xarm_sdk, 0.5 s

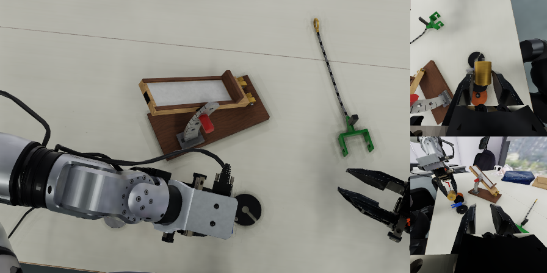R 229 -194 112, 39 91 -17, 92 -39 0, 24. L 177 -24 62, 11 -59 -80, -97 11 -21, 30. Camera 59 -22 681, 35 4 -94, 12 -99 0
right.set_servo_cartesian([229.5, -193.6, 111.7, -179.2, -80.0, 66.2])
right.set_gripper_position(260)
left.set_servo_cartesian([176.5, -23.8, 62.2, -165.4, -34.1, -104.6])
left.set_gripper_position(318)

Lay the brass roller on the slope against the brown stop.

right.set_gripper_position(269)
left.set_servo_cartesian([251.8, -49.8, 90.5, -146.7, -55.4, -87.2])
left.set_gripper_position(204)
